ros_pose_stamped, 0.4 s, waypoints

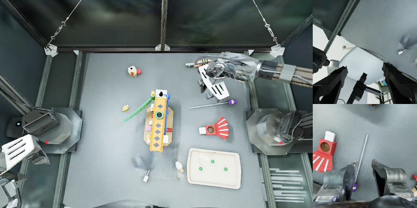R 134 -166 122, -10 0 -99, 92 39 -10, 25. L -158 356 315, -25 -18 -95, 58 -81 0, 56. Camera -146 29 828, 32 1 -95, 1 -100 0
right_pose: {position: {x: 0.1340, y: -0.1660, z: 0.1222}, orientation: {x: -0.552, y: -0.833, z: 0.029, w: 0.043}}
right_gripper: {position: 0.0247}
left_pose: {position: {x: -0.1579, y: 0.3556, z: 0.3151}, orientation: {x: 0.941, y: 0.302, z: -0.146, w: 0.046}}
left_gripper: {position: 0.0556}

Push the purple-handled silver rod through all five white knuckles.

right_pose: {position: {x: 0.1318, y: -0.2463, z: 0.0456}, orientation: {x: -0.642, y: -0.767, z: 0.013, w: -0.011}}
right_gripper: {position: 0.0228}
left_pose: {position: {x: -0.1577, y: 0.3556, z: 0.3152}, orientation: {x: 0.941, y: 0.302, z: -0.147, w: 0.046}}
left_gripper: {position: 0.0563}
